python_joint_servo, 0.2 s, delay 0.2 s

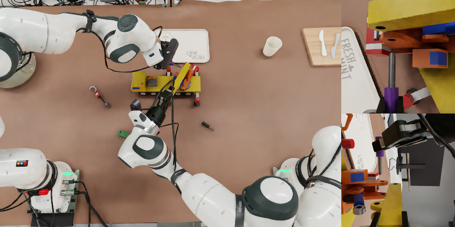R joints -54 -73 118 -90 -19 107 26, 334 14 176, 87 -47 -14, 12 -6 99, 27. L joints 3 41 -48 -110 41 156 52, 511 24 126, 15 -37 -91, -85 43 -32, 16. Camera -86 10 1033, 35 1 -94, -1 -100 -1
right.servo_j([-0.937, -1.274, 2.067, -1.569, -0.338, 1.866, 0.446])
right.gripper.move(0.027)
left.servo_j([0.056, 0.709, -0.837, -1.917, 0.723, 2.717, 0.909])
left.gripper.move(0.016)

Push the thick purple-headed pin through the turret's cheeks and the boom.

right.servo_j([-0.937, -1.270, 2.065, -1.571, -0.326, 1.866, 0.450])
right.gripper.move(0.000)
left.servo_j([0.056, 0.712, -0.836, -1.916, 0.722, 2.722, 0.911])
left.gripper.move(0.000)
